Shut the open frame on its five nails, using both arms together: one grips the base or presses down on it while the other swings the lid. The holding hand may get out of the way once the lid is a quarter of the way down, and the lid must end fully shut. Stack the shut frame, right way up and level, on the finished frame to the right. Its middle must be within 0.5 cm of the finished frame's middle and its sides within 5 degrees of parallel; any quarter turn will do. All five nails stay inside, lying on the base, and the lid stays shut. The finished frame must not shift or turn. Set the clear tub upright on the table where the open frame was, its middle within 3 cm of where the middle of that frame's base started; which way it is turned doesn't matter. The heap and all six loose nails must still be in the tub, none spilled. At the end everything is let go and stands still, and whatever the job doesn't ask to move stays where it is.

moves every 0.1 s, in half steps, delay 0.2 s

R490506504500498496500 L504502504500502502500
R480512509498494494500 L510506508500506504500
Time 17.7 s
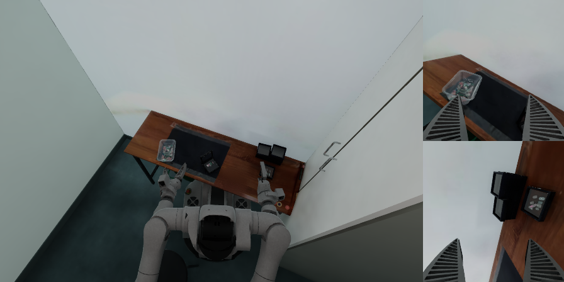C558 R570804387503538593501593462119e532767232 L443803394504537593594468509119e419759231

R482508509500494496500e543504482 L508506506
R480508509500494494495e557504475 L508506506502506504500
R476512507500494492495 L510508508502506504500
R472516507498492492490 L512506509502506504500
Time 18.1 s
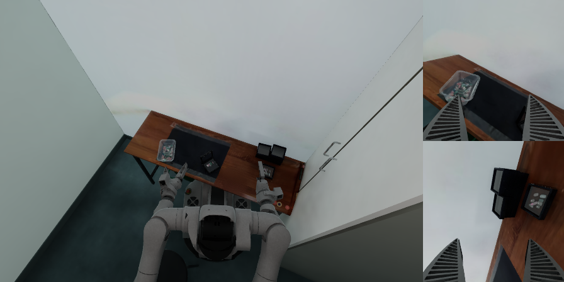C558 R567805389501538592505592462117e535768231 L445803395506537593595470506119e418760232

R476516509498492492490e534512496 L515504511502508504500
R474514511500492492491e538514496 L515506511502508504500e475508517
R480510509500494492500 L510506508500506504500e477504515
R480508511500494494490 L510504510502506504500
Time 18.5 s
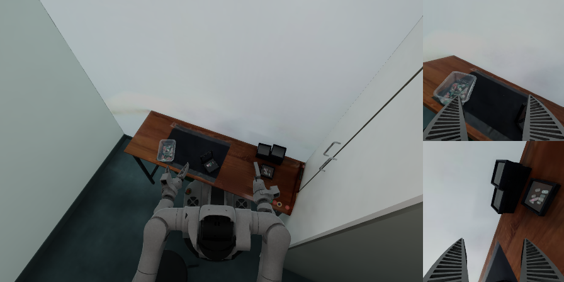C558 R563808390499540592511591461103e541769230 L447804396509536593596472502119e416761234

R478512511500494492490 L513506511502506504500
R474514511500492492490 L515508511502508504500
R470514511500492492495 L517506513502508504500
R471514513498492492500 L515508513502508506500
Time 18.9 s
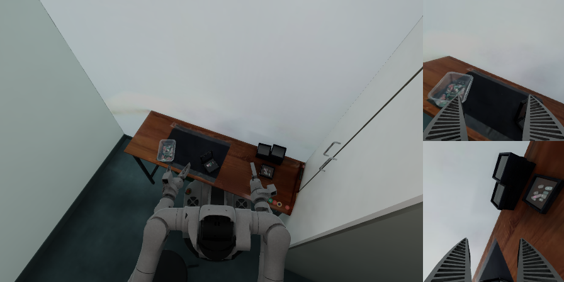C558 R559811392497540592518590461090e543771230 L449806398512535593597474497119e412763237

R470514511498492492500e514518509 L517510511502510506500e475508521
R480508509500494494500e514512505 L512508507502506504500e477502517
R482510509500494494495 L512504509502506502500
R480512511500492492495 L515506511502508502500
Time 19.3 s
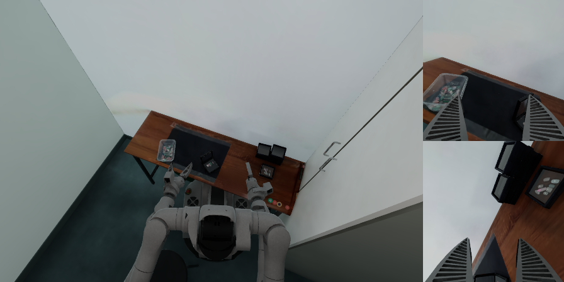C558 R554813394495541591524589461086e545774232 L452808400516534593597478492119e409765240

R474514511500492492490 L517508513502508504500
R470516511500492492490 L517510513502508504500
R472516511500492492494 L517510513504508506500
R472516511498490490500 L517510513504510506500
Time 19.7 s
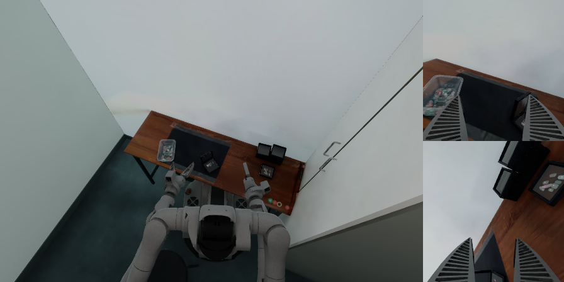C558 R550816396493542591531587462071e547777234 L455809402520533592597480486119e406766244

R480510507498494494500 L512504509502506502500
R478508509500494494495 L511504512502506504500
R476514509500492492495 L515508511502508504500
R472516511500490492490 L519512513502508504500
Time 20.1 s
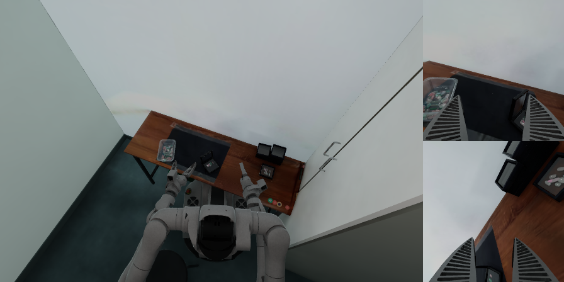C558 R546818397491543590537585463069e548780236 L458811404523532592597483481119e404768248

R472514511500492492490 L519512513504508504500
R472514511500492492494 L517510513504508504500
R472514511500492492500 L517508515504508504500
R480512507500494492500 L513502511502506504500
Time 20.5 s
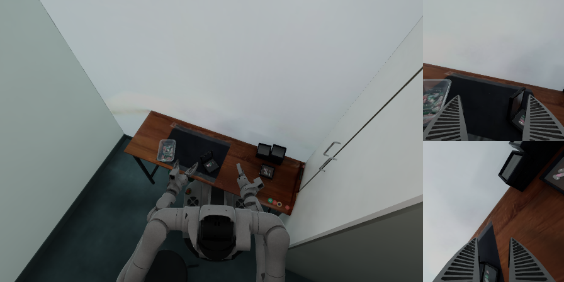C558 R541821399488544589543583465055e549782238 L461813407528531591596485476119e402770251

R480512507500494492495 L513504511504506504500
R476514509500492492495 L515510511504508504500
R472514511500490492490 L517510513504508504500
R472514511500490492490 L517508515504508504500
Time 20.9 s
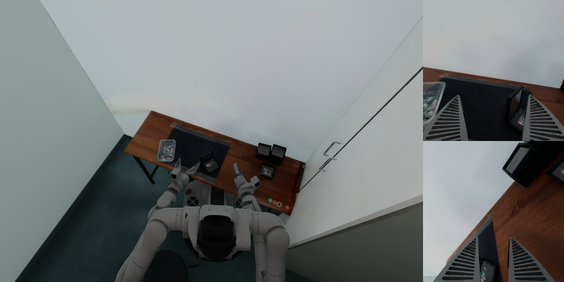C558 R537823401487544589549581467050e550785240 L464815409531530590595488471119e401772255

R472514511500492492494 L517508515504508504500
R472516511500492490500 L517508515504508504500
R480510507500494494500 L512504509502506502500
R480510507500494494495 L513504511502506502500
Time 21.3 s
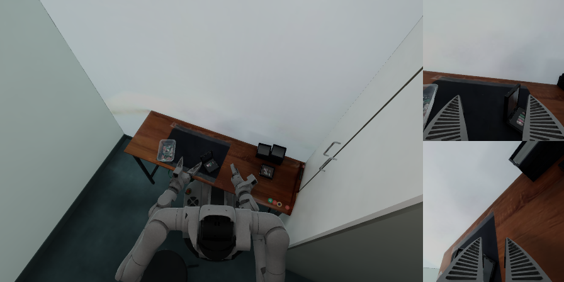C558 R532826403484545588555578469040e551787243 L467818411535529589594491466119e399774259

R476514509500492492495 L515508511504508502500
R474516511500490492490 L517510513504508504500
R474514511500490492490 L515508515504506504500
R472514511502492490494 L517508515504508504500
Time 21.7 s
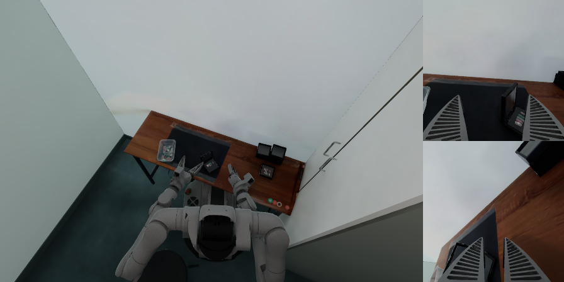C558 R528829405482546587559575472032e552790246 L470819413539528588592492462119e398776262

R472516511502492490500 L517508515504508504500
R482510509500494494500 L513504511504506502500
R482508509500494494495 L510504510
R476512509500492492495 L512508509504506502500
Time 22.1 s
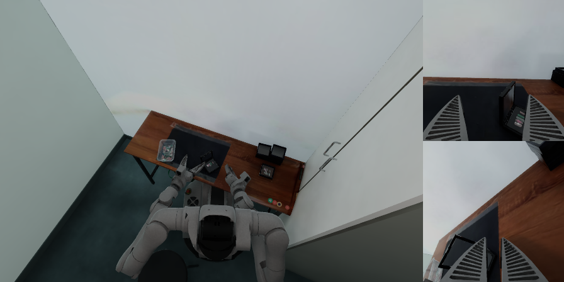C558 R523831406480547586565572475025e553792249 L473821415542527586590495457119e397778266

R476514509502492492490 L515508511504506502500
R478512509502492492490 L513508513502506502500
R478510509502492494494 L513506511502506502500
R480508509500494494500 L510506510
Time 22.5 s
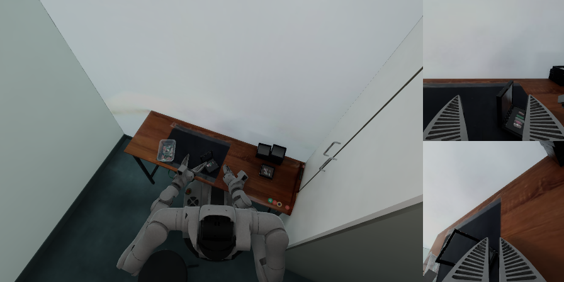C558 R519834408479548585569569478011e553794252 L475823417545527585589496454119e397780269

R482508507500494494500 L510504508504504502500
R486506507500496494500 L508502508
R488506507500496496500 L506502506
R488506505502496496495 L506502506502504502500
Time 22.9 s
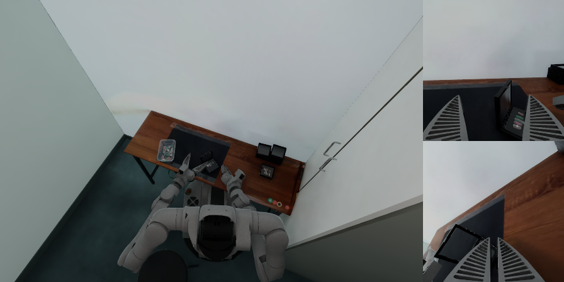C558 R516835409477549584572567481010e554796254 L477825418547526584588497452119e397781272

R490506504502496496495 L506504506
R488504505500496498495 L506502506
R490502506500496498500 L506502506502502500500
R488506505 L504502506
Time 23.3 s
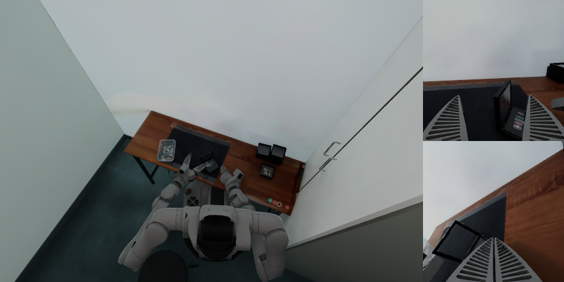C558 R514837410477549584574565483000e554796256 L478826419548526584587498451119e397782274

R488506503500496496500 L506502506502504502500
R488504503502496496505 L506502504
R492506504 L506502504
R490504504500498498500 L506502504
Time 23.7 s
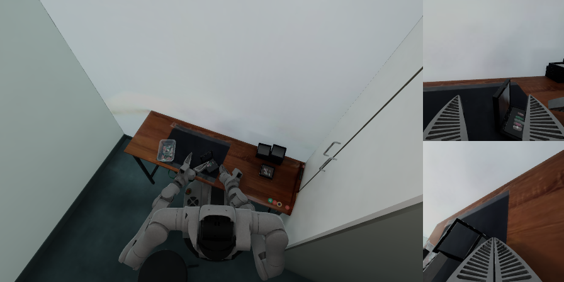C558 R512838410476549584576564484000e554797257 L479827420549525583586499449119e397782275

R490502506500496496500 L506502506502502500500
R490504506 L504502506
R490506504502496496500 L506502506502504502500
R494504502 L506500504
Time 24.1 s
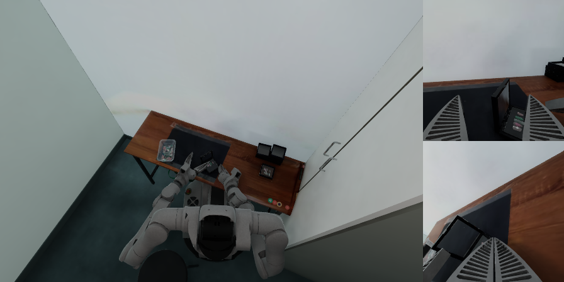C558 R511838411475550583577563486000e554798259 L480827421550525583586499449119e397783276

R496500502
R498498502
R498496502
R498496502
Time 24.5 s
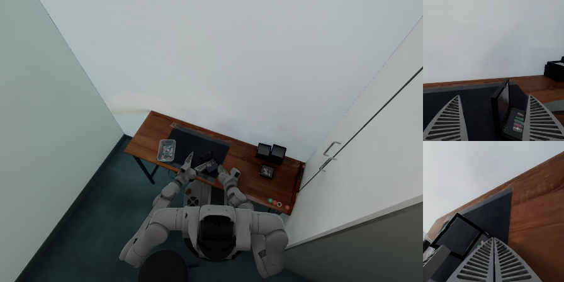C558 R510839411474550583578562487000e555798259 L481827421551525582585500447119e397783277

R498498502
R498498502
R498496502
R498496502
R498496502
R498496502
R498496502
R498496502
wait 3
R498508504 L502504502500498500495
R496518504 L506508506500498500495
R496524502 L504508508500496498490
R496524502 L504508510502496498490
R498520500 L504508508502496500490
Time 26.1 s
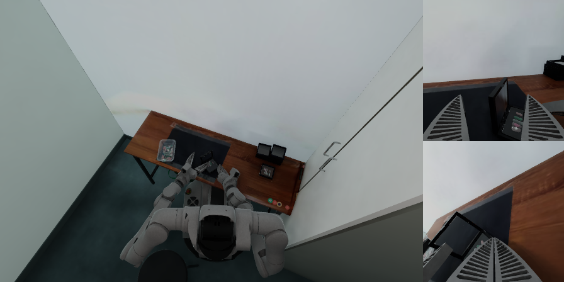C558 R509842412474549583578562487000e555798260 L482829421551525583585500448110e398784278

R500516498 L502506510500496500490
R502512496 L508502498500498500490
R502512494 L511502485498498500490
R502512494 L513500477498498500490
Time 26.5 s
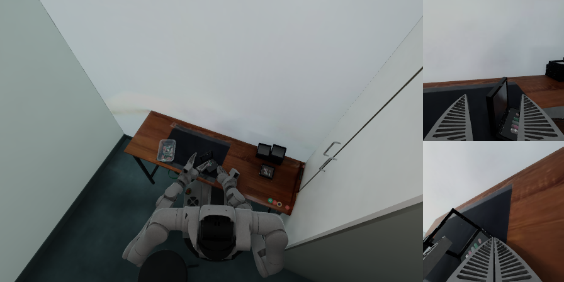C558 R509843413474548584577562488000e555799260 L484830422549524584586500449092e399786278

R502512494 L515500473498500500490
R502512494 L511502477498500500490
R502512494 L509502480500498500490
R502512494 L513504477500498500490
